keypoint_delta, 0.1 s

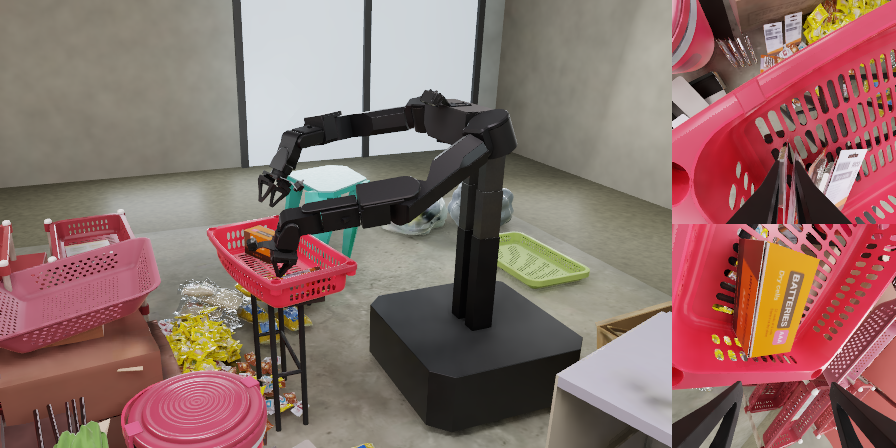R -233 628 1941, -41 85 -34, -41 -50 -76, 69. L -161 716 1559, -22 95 21, -14 -25 96, 11. Camera 797, 0 34 94, 100 0 0

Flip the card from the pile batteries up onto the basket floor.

R500500500502502504498498497 L501512502505501504507503496
